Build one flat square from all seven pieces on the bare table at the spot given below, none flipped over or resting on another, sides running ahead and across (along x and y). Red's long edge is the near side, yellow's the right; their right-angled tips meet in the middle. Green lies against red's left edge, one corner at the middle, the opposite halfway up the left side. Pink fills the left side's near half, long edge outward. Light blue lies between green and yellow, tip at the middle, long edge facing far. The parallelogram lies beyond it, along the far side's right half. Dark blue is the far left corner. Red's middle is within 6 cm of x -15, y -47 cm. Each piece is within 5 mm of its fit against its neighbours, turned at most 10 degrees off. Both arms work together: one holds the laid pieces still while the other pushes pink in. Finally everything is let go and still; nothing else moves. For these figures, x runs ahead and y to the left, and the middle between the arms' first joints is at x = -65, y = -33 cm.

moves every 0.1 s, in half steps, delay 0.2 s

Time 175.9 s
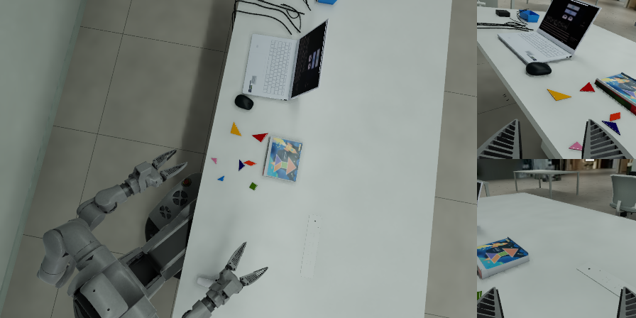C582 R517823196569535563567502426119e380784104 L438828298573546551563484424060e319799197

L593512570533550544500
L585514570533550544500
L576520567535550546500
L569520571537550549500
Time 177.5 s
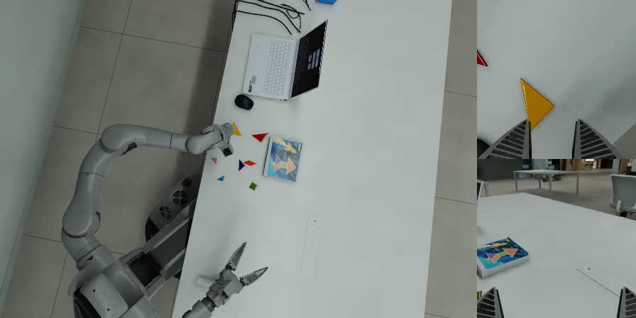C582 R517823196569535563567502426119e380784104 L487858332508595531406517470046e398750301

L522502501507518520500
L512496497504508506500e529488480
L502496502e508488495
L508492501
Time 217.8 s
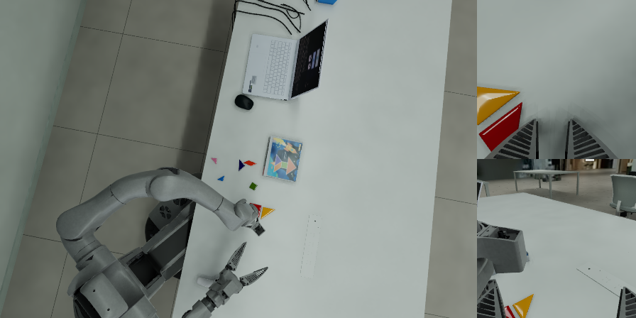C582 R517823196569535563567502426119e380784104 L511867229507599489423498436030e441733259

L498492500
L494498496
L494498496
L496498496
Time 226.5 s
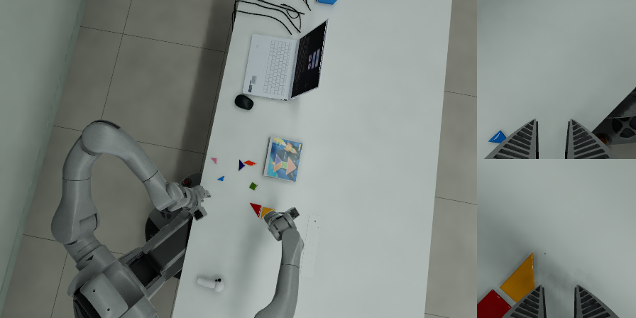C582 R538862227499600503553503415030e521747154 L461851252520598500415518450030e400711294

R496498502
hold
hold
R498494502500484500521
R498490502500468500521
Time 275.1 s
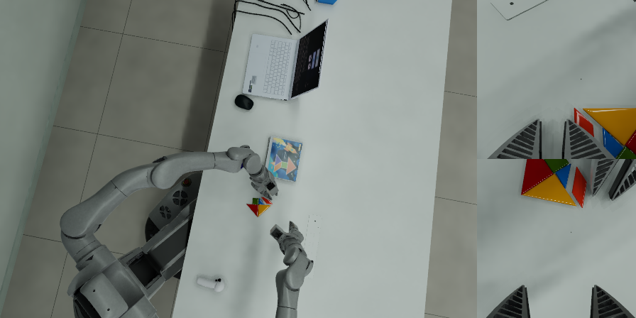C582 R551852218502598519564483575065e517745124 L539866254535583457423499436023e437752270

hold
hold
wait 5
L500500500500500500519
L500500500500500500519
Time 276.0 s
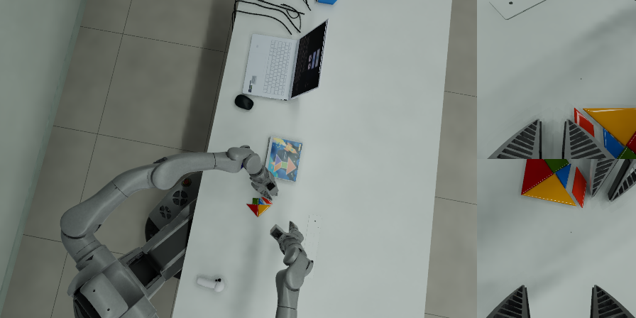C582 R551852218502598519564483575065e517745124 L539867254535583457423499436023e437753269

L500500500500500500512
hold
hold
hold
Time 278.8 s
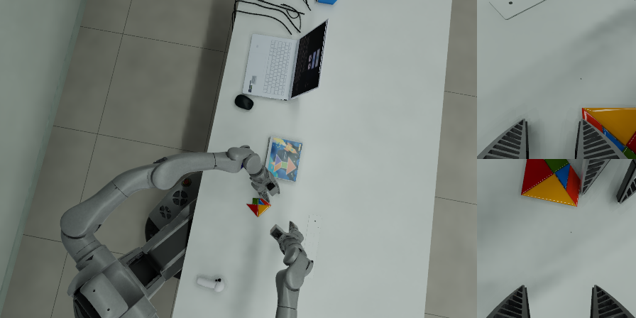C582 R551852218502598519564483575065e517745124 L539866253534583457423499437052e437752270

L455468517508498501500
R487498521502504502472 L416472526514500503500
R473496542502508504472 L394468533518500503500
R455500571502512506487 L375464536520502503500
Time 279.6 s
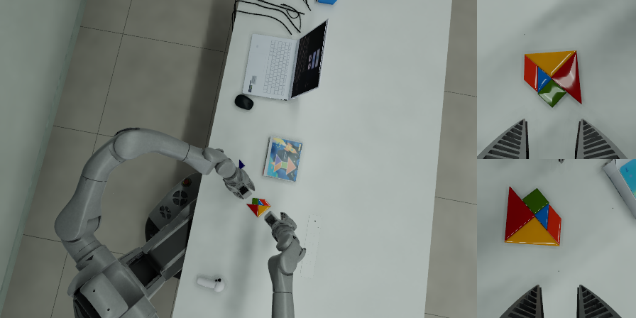C582 R540851237499598522573486566035e520746139 L502857259529592472420507441052e411724292

R417534599497522512500 L367472539522504503500
R419534601497520512500 L367476537522504503500
R419530607497520512500 L369476535522502503500
R418532609497520512500 L378480532522502503500
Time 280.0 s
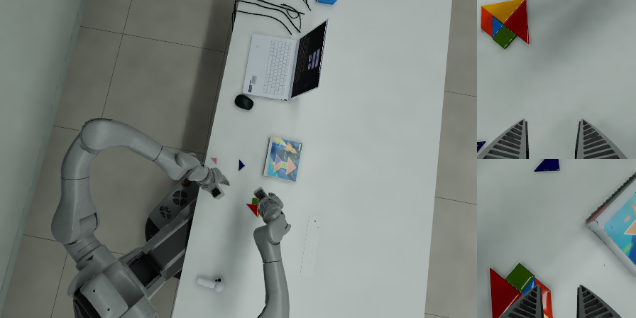C582 R528853256496597523583490556035e519752157 L476854264525596484418512444052e395714297

R416532609497520512500e440562618 L388482530520504503500e410484504
R419532603499520512500e430558610 L414486526516502501500e426494503
R420538591497518512500 L431492517512500501500
R435532574497514508500 L469494514508500501500
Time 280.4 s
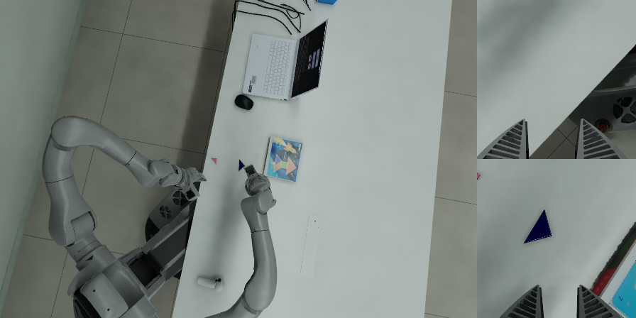C582 R512858281492597524591498541035e509761182 L449852270520598497416516449052e378709298

R446522560500510506500 L495494508
R464528536500506506500 L502498506
R475532518 L500500506
R487522507 L500500506
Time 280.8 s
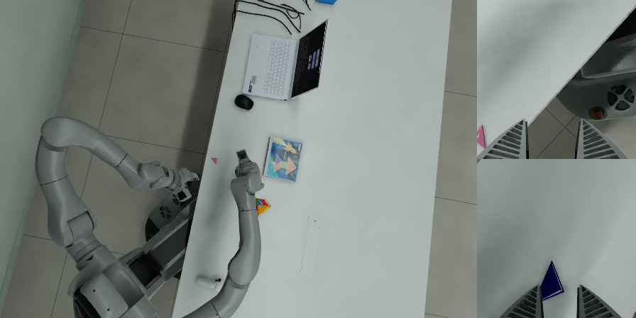C582 R503863293490597524594502533035e498767195 L445852271520598500415518450052e374709298

R492512499 L498500504
R496506498
R498504498
R498504498
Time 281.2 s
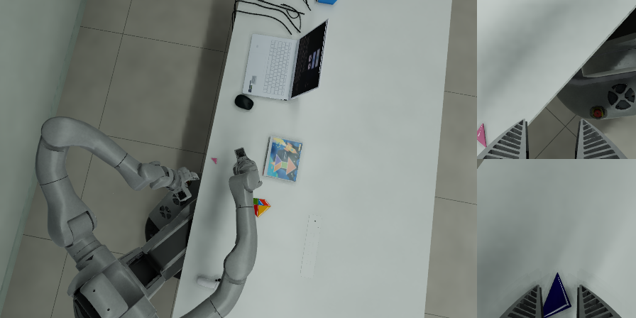C582 R502866294489596524594502533035e496768197 L445852271520598501415518450052e374709298

R498504498
R498504498
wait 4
R500504500
R500508500
R500510500
R500508500
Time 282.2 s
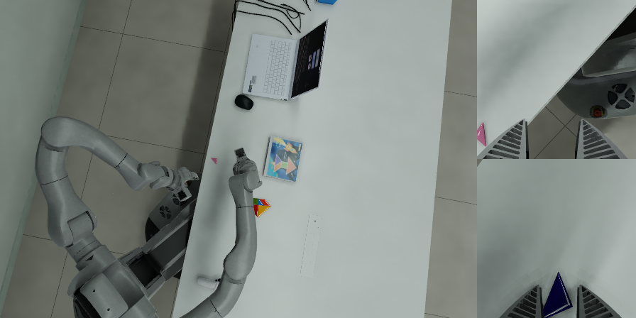C582 R502867294489596524594503533035e495769197 L445852271520598501415518450052e374709298

R500506500
hold
R498502500
hold
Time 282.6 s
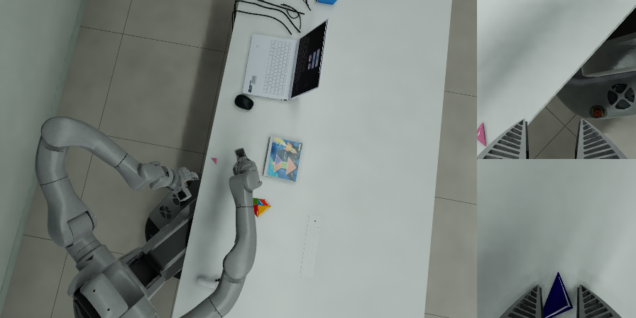C582 R502868294489596524594503533035e495770197 L445852271520598501415518450052e374709298

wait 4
R500500500500502500495
R500500500500502500495
R498500502500502500495
R500498502500500500495
R498498502500500500495
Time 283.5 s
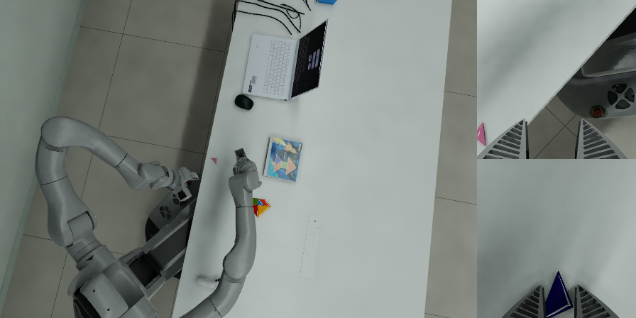C582 R502869294489597524594502533030e495770197 L445852271520598501415518450052e374709298

R500498502500500500495
R502500502500500500495
R502500500500500500495
R500500500500500500495
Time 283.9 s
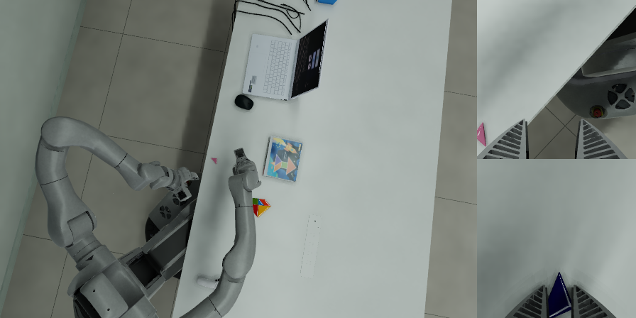C582 R501869294489597524594503533023e494770197 L445852271520598501415518450052e374709298

R502500500500500500495
R502482500500500500507
R502464500
R489462479500486500500
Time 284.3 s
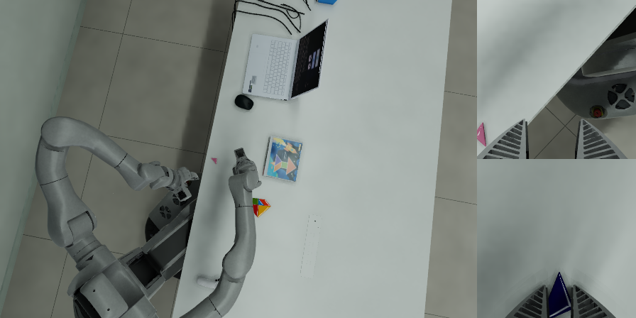C582 R502868294489597524594503533023e496769196 L445852271520598501415518450052e374709298

R477470460500474500500
R465482421500452500500
R455484397500434500500
R452490386500426500500
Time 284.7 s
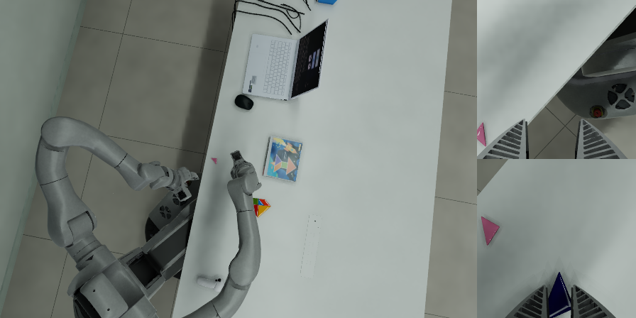C582 R496862286485597521586503551023e503764189 L445852271520598501415518450052e374709298

R451496390502426500500
R460502415502444500500
R470506440502460502500
R484518467500478500500e505514478
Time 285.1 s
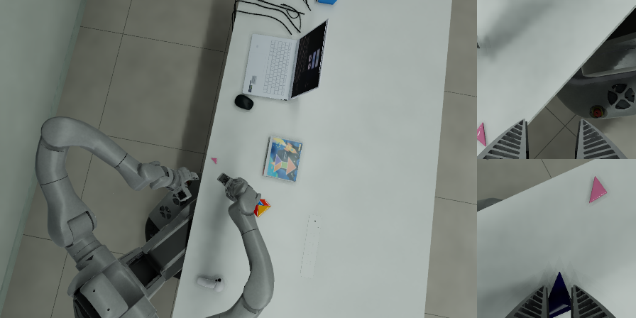C582 R487862267477597512556503583023e514758176 L445852271520598501415518450052e374709298

R495528484500492500500e499524490
R492520493
R496508498
R500504498
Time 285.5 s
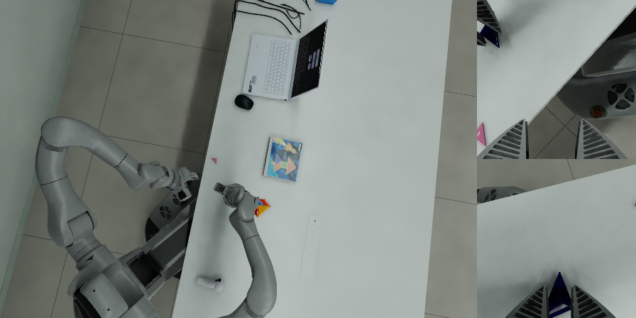C582 R483866261475596509544502590023e515759171 L445852271520598501415518450052e374709298

R502504498
R500504498
R500504498
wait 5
R500504500
R500508500500498500500
R500508500
R498506500
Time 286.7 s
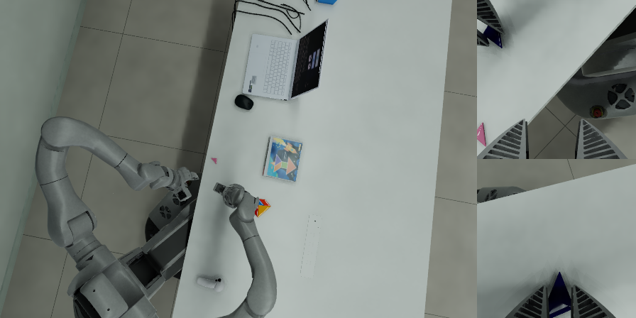C582 R484867261476597509543502590023e515759171 L445852271520598501416518450052e374709298

R498504500
R500504500
R500502500500500500514
R500500500498500500506
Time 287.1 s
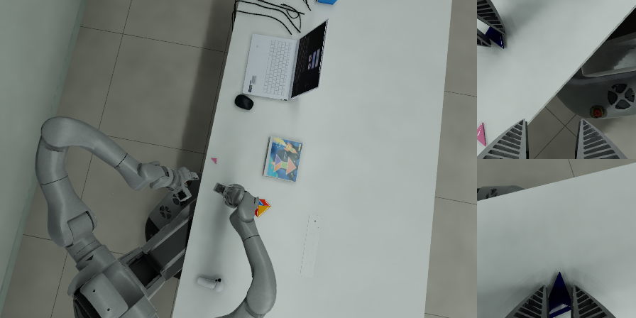C582 R484868261475596509543502590023e515760171 L445852271520598501416518450052e374709298

hold
hold
hold
hold
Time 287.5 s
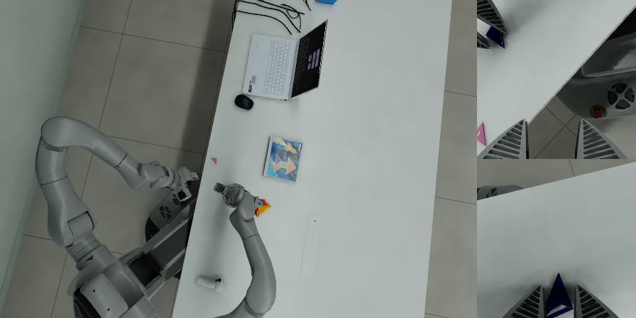C582 R484868261475597509543503590029e515760172 L445852271520598501416518450052e374709298

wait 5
R500482500
R500464500
R500476502495500488500
R500492506490500473500
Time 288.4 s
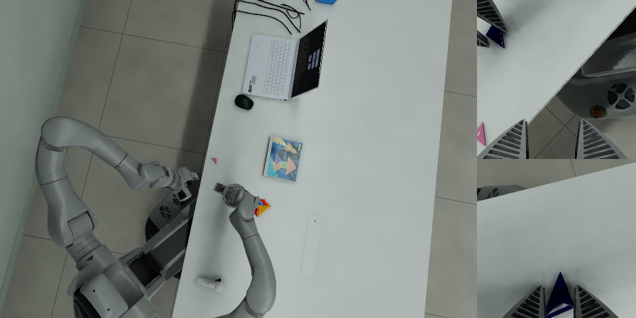C582 R484866260476597508543504590029e514758174 L445852271520598501416518450052e374709298

R495508508486500467508
R496518506486500467508
R497512508493498480505
R497502508499498492500
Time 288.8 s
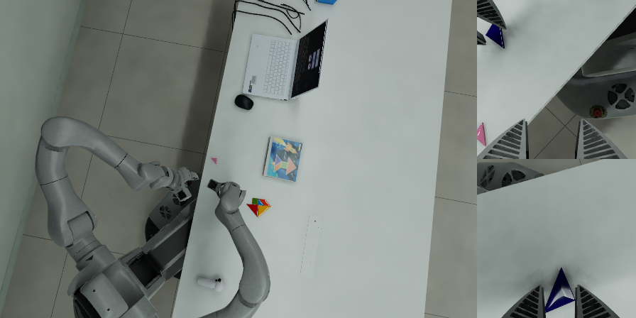C582 R484867260495600498545504589035e510755183 L445852271520598501416518450052e374709298

R504500506
R502500504
hold
hold
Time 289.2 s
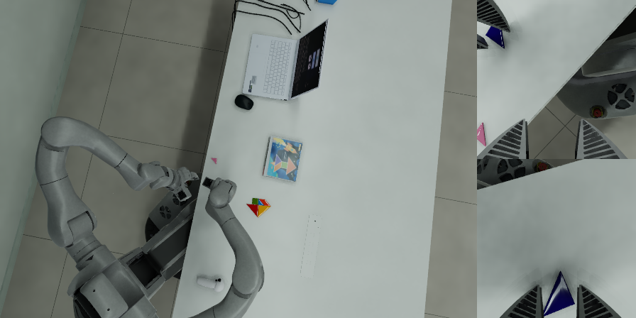C582 R484867260498600497545503589035e507755188 L445852271520598501416518450052e374709298

hold
R502504502
R502508502
R500510500
R496510500
R496508500
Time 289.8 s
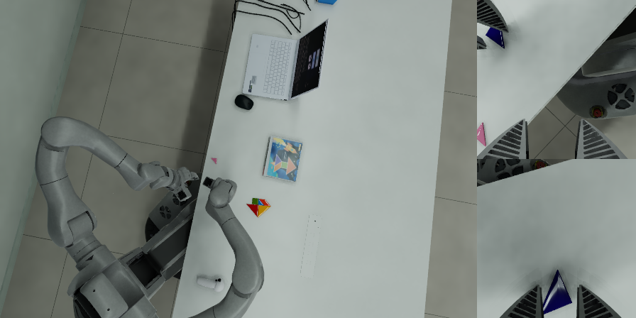C582 R484867261499600498545502589035e507755188 L445852271520598501416518450052e374709298

R498506500
R498506500
R496506500
R496504500
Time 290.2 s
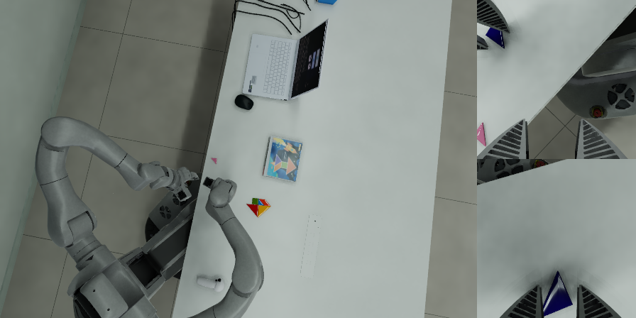C582 R484868261499600498545502589035e507756188 L445852271520598501416518450052e374709298

hold
hold
hold
R498504500
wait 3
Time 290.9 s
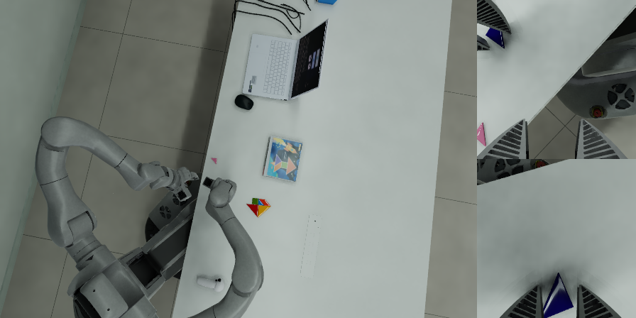C582 R484869261499600498545503589035e507756188 L445852271520598501416518450052e374709298

hold
hold
R500498500
R500496500
hold
R500498500
R500500500
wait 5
R500498500
R500496500
hold
R500498500
hold
R500500500
hold
hold
hold
hold
R500500500500500500495
R500500500500500500495
R500500500500500500495
R500500500500500500495
R500500500500500500495
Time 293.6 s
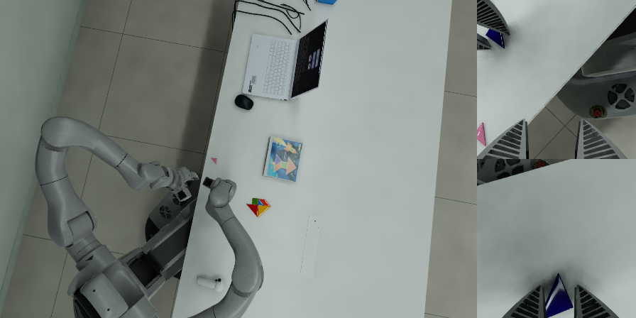C582 R484869261499600498545503590029e507756188 L445852271520598501416518450052e374709298

R500500500500500500495
R500500500500500500495
R500500500500500500495
R500500500500500500495
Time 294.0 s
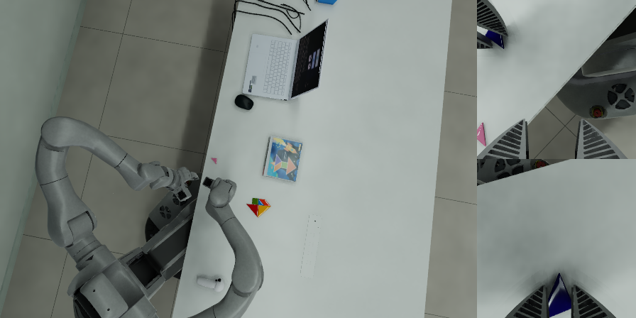C582 R484869261499600498545503590023e507756188 L445852271520598501416518450052e374709298

R500500500500500500507
R500482500
R500464500
R520462501500486500500
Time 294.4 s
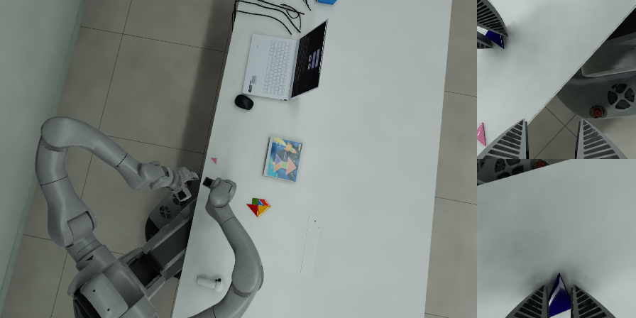C582 R484868261499600498544503590023e508755187 L445852271520598501416518450052e374709298

R540470503502472500500
R580480499502450500500
R604480499500434500500
R616490498500428500500
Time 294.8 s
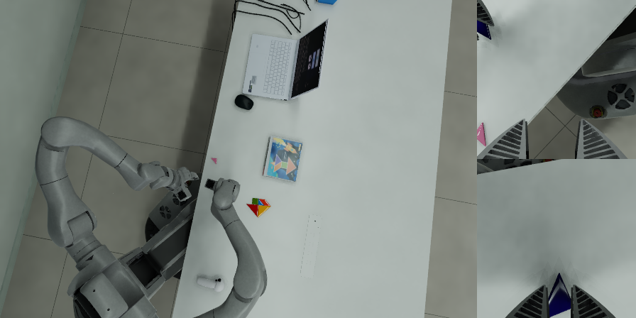C582 R489863260499600497531503595023e510751185 L445852271520598501416518450052e374709298

R616500498500426500500
R593512492500442502500
R567520488498456502500
R533530490498478502500
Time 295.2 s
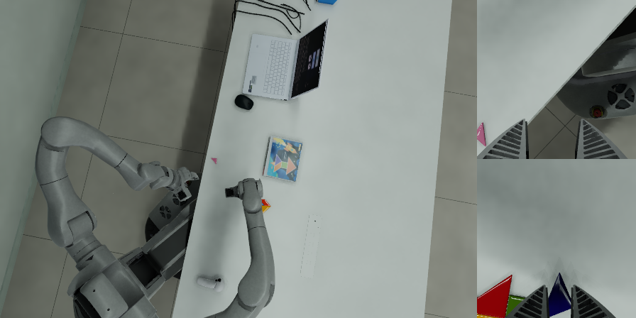C582 R513862261501600498479502598023e513749179 L445852271520598501416518450052e374709298

R508534499500490502500
R498526498e496504506
R496512498e498494504
R496498504
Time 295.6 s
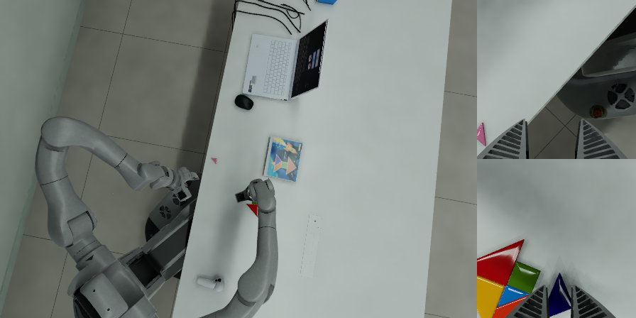C582 R518867259500600497469503595023e512753180 L445852271520598501416518450052e374709298

R498498504
hold
hold
hold
